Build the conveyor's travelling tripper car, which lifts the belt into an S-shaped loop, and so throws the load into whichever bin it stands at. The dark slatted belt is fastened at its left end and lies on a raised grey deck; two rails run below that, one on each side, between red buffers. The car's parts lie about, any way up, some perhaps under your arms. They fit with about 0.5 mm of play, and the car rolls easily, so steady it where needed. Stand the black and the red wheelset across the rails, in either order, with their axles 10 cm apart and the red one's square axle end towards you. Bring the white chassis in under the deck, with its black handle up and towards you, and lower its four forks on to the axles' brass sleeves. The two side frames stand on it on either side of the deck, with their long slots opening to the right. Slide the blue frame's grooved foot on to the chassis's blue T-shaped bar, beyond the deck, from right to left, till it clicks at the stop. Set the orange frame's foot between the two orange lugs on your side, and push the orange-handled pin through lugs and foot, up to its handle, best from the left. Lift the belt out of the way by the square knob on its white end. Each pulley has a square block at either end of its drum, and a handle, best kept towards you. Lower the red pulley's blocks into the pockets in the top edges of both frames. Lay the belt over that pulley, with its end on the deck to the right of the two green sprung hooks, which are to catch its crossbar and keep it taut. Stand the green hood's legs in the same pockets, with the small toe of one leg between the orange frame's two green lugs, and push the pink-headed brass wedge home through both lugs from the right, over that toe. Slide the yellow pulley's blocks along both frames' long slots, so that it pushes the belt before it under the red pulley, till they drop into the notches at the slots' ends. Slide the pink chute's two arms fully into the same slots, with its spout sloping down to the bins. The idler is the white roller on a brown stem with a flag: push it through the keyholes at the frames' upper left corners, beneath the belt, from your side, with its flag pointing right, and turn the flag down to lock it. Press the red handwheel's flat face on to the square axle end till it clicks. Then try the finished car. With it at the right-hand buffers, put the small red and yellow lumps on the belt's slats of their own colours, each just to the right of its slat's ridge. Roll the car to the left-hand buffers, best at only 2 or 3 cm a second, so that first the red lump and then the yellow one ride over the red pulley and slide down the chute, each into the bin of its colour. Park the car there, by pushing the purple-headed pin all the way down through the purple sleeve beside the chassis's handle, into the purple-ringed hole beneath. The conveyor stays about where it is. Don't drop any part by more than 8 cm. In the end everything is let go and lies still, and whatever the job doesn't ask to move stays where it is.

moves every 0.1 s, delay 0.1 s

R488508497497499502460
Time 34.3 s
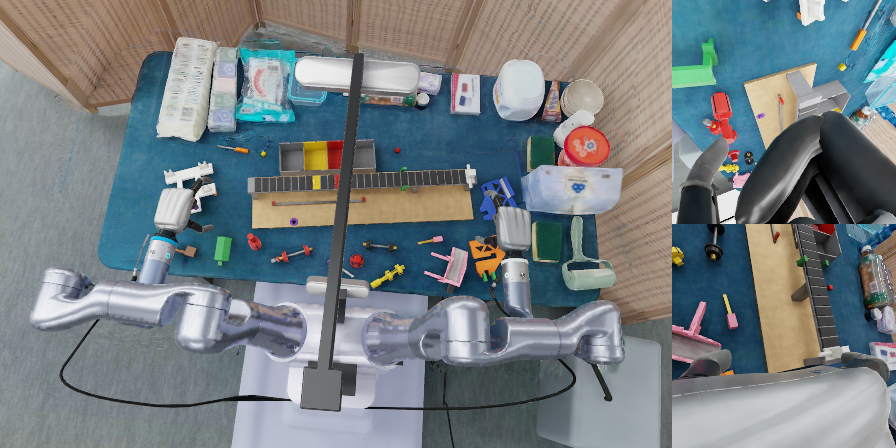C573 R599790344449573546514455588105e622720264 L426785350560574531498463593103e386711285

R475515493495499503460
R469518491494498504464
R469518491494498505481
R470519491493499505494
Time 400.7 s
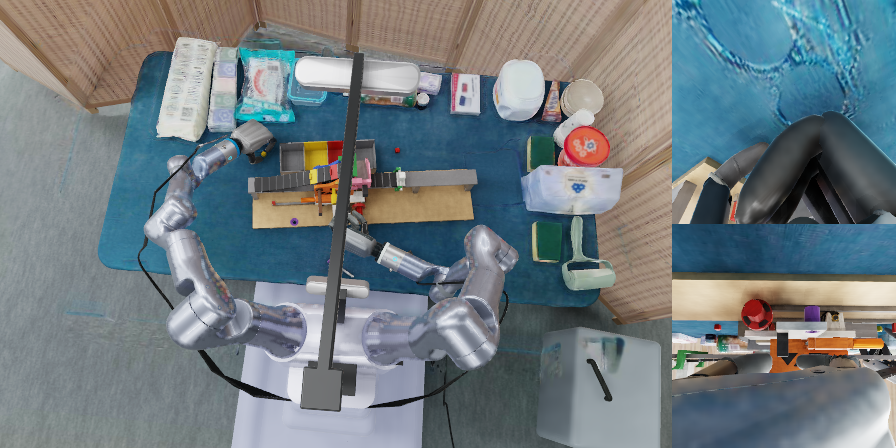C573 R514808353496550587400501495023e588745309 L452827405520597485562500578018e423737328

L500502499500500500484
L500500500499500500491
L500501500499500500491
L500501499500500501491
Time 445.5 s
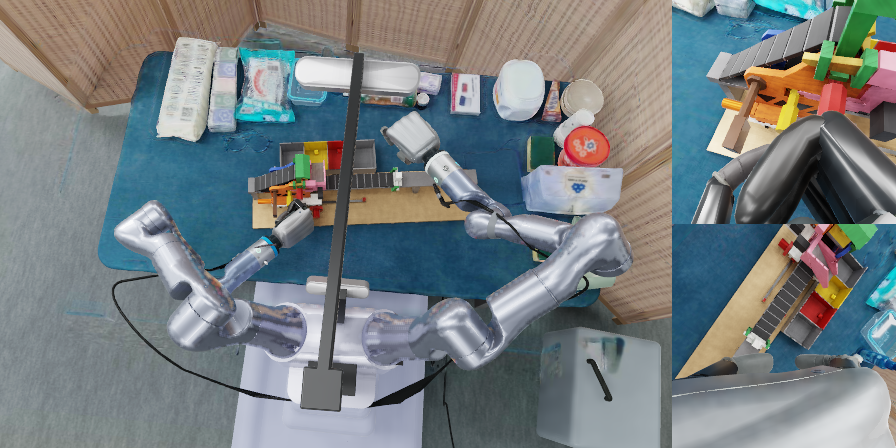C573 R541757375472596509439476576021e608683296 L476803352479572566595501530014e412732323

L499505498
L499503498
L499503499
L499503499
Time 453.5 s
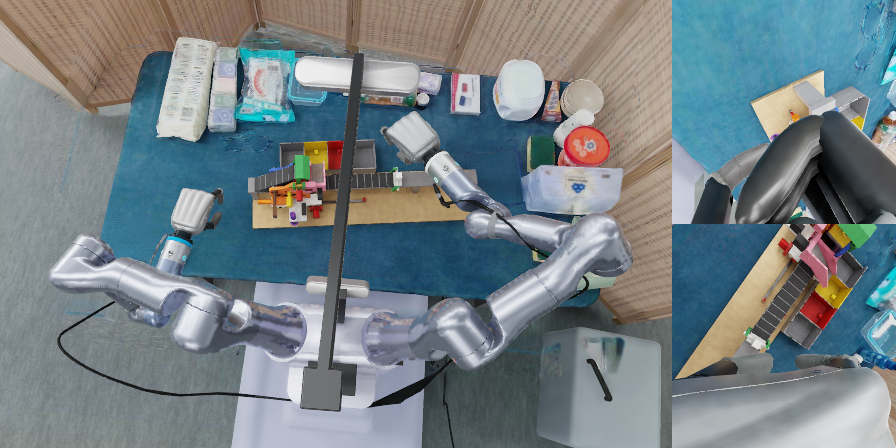C573 R541757375472596509439476576021e608683296 L431789350545584530516460590019e391717302

L489495503500497496500
L491497502500497497500
L492496502499497495500
L491496503499497496500
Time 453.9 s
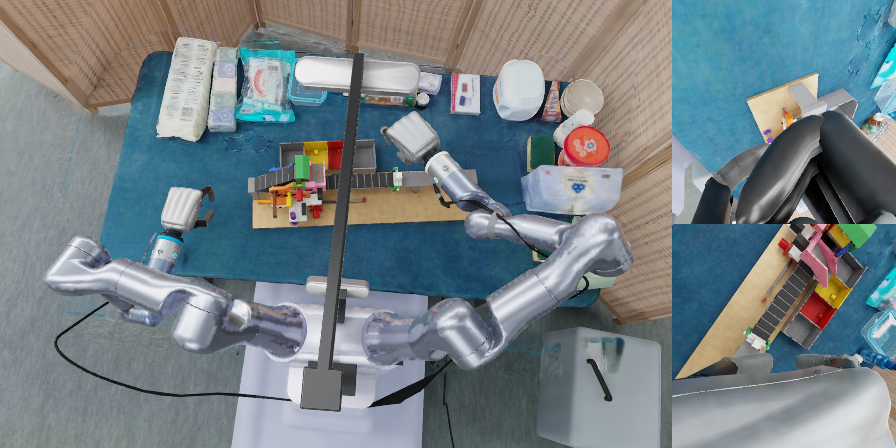C573 R541757375472596509439476576021e608683296 L426788351551580531508460591019e390715300

L492496502499498496500
L492496502499498496500
L492496502500497497500
L493496502500497497500
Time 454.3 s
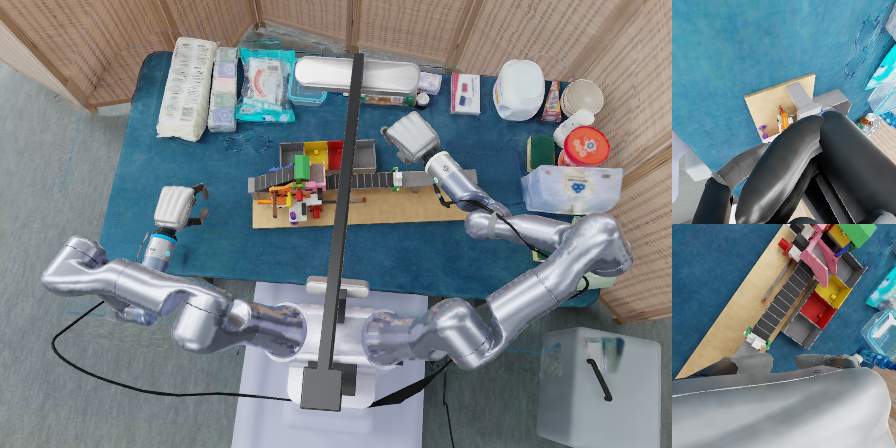C573 R541757375472596509439476576021e608683296 L423787352555578531502462592019e390713300

L496497501
L497498501
hold
hold
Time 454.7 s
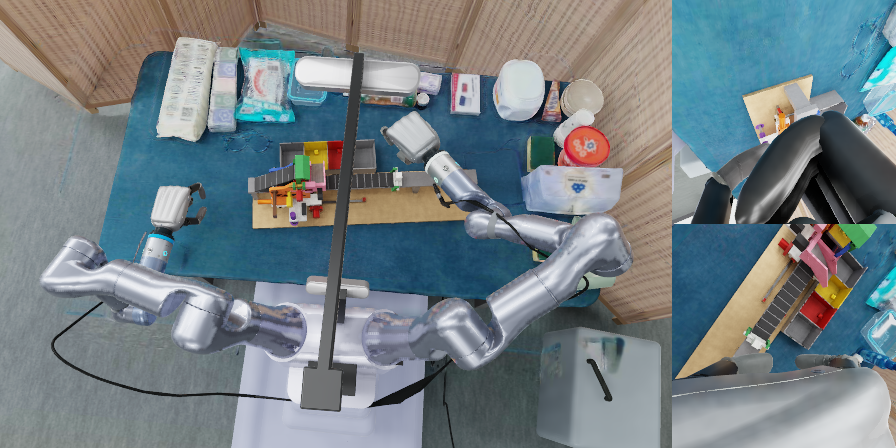C573 R541757375472596509439476576021e608683297 L422786352556576532500462593019e390713299

hold
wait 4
R495503504495504506487 L503503502495498493489
R490506509491508511487 L506506503490496486489
R488507511489509513494 L508508503489496485495
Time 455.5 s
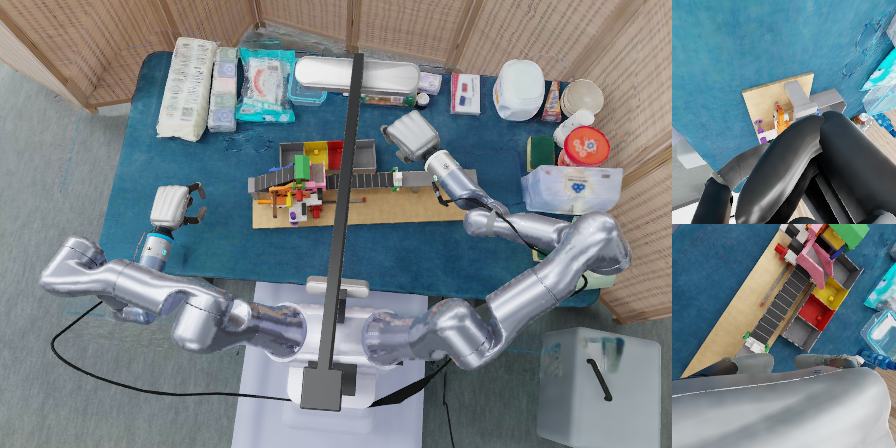C573 R540758377467594506444476579016e608683298 L423787353561573530494467594016e390712300

R488507511489509514500 L508508503489497485500
R488507511489509513500 L507508503489497485500
R487507510489509513500 L506508504489496486500
R487507509489509513500 L507508504488496486500
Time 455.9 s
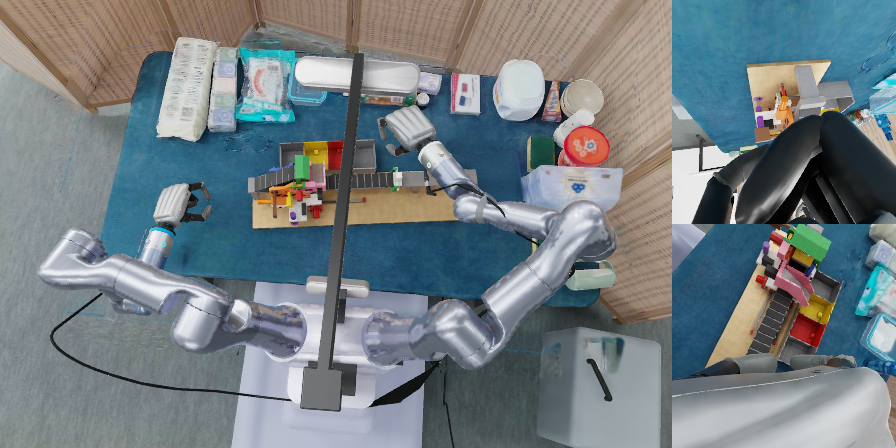C573 R535760381450586497460479589012e605686304 L425790354576561523483485597013e391709303

R488508508489510513500 L507508503488497485500
R487508506489510513500 L507508503489496486500
R488508505489509512500 L506509503489496487500
R488509503489509512500 L507508503488496485500
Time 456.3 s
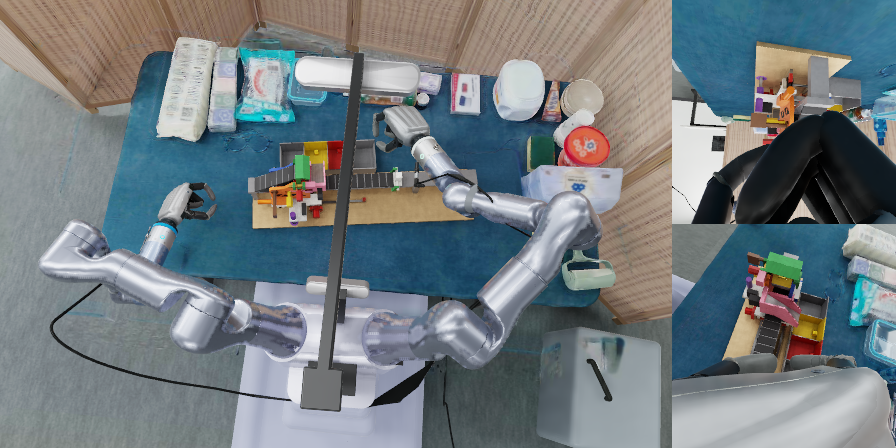C573 R529764385432573492478489597012e601689309 L429793355588544519475509596013e393706306

R488509501489510512500 L506509503488496486500
R488510499488510513500 L506509503488496487500
R488509498488510512500 L507509503488495487500
R487509496488510512500 L507509504488495487500
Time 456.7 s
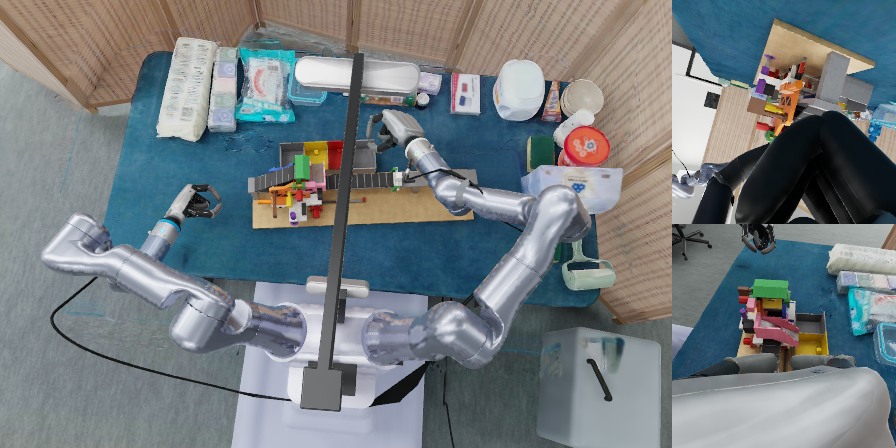C573 R525767385420560492491501600012e599691312 L431796356594529519472529591013e394705308

R486509495489509512500 L507509503488495487500
R488509494488510512500 L508509503487495488500
R488508493488510512500 L508510502487495488500
R489507491488510511500 L508509503487495488500
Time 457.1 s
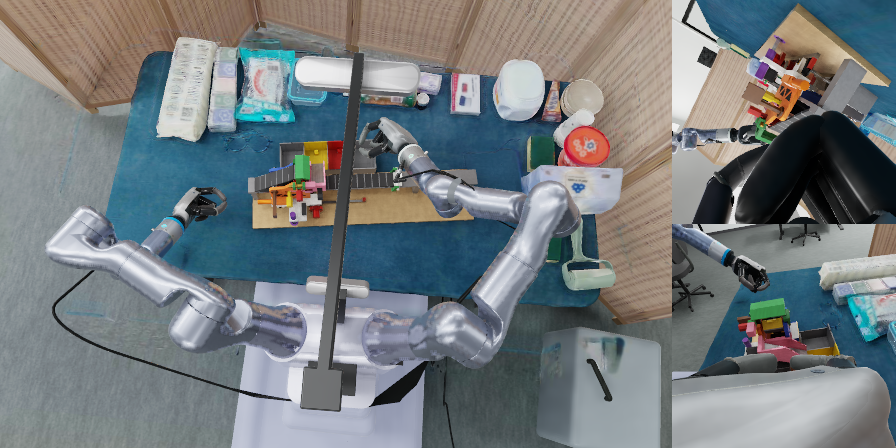C573 R520771382410544496504518598012e596693315 L434799358596514524472551581013e396704311

R489507490487509511500e492498505 L508510503487495488500
R489505490487509510500 L508509502487495489500
R492505490487509509500 L508509502486494490500
R494503490486509510500 L507509502486494490500
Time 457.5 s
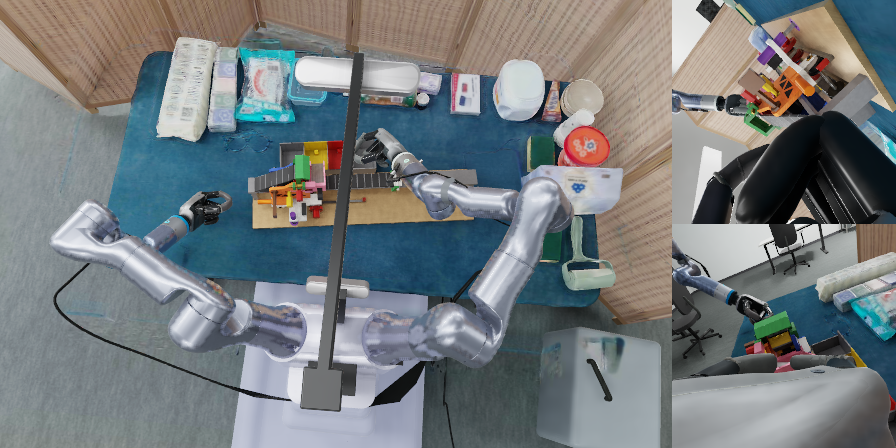C573 R516773379404529502513537592012e594693317 L437802359595501533476571566013e398704314

R494502489486509510500 L507510501486494490500
R495500489486509509500 L506511501485494490500
R495500488485509509500 L507510501485494490500
R496499488485509509500 L507510501486495491500
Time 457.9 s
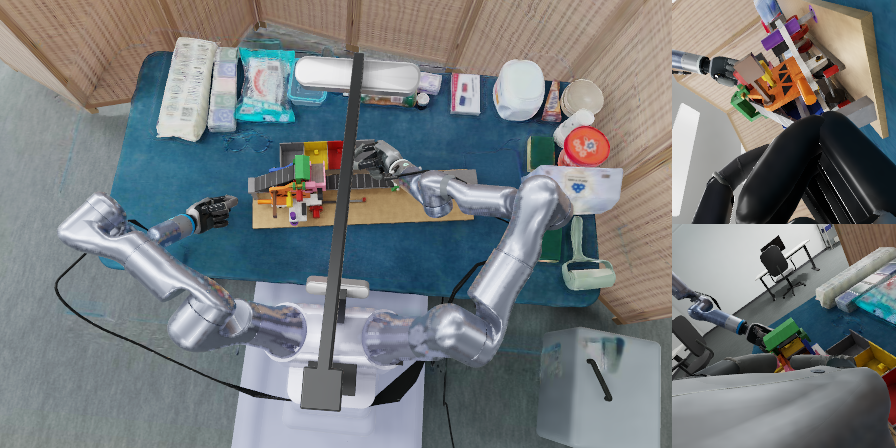C573 R514774374402516511518557580012e592689317 L439805360589493544484587547013e401704318

R497498488485509508500 L507510501486495491500
R498499490485509507500 L507509501486495491500
R498501491484509508500 L507509501486495491500
R498504493484510508500 L509509501486495490500
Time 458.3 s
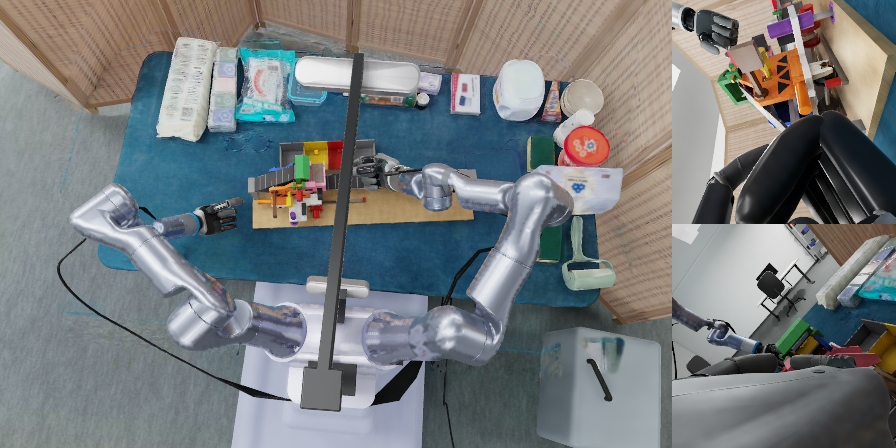C573 R512774369402509520520575563012e588684316 L442808362583491555494597525013e406707323

R497505495484511507500 L510509501486495490500
R496508497484511506500 L516506501491497493500
R496511498483512507500 L520504500495499497500
R496516498483511506500 L514502500497499498500
